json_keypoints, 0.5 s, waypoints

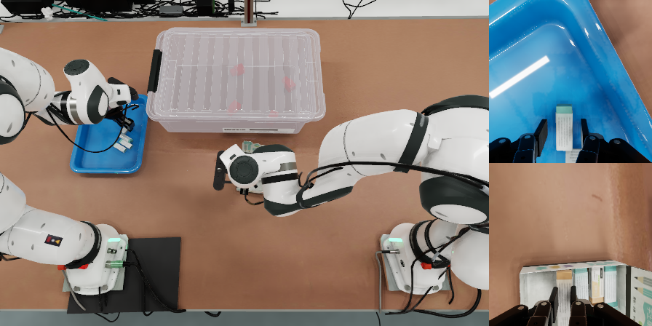R 234 23 49, 27 -1 -96, 95 -12 27, 18. L 448 496 22, -1 -1 -100, -51 -86 1, 42. Camera -82 21 1040, 35 1 -94, 0 -100 -1
{"right": {"points": [201.7, 24.7, 164.6, 216.4, 25.5, 44.0, 252.4, 20.9, 54.3]}, "left": {"points": [449.0, 497.4, 141.6, 431.7, 469.8, 22.0, 463.5, 522.9, 21.2]}}

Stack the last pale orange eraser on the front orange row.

{"right": {"points": [200.8, 23.3, 156.4, 224.9, 24.6, 38.4, 243.9, 21.8, 43.9]}, "left": {"points": [447.8, 497.6, 144.7, 430.8, 470.7, 25.0, 462.7, 523.5, 24.4]}}
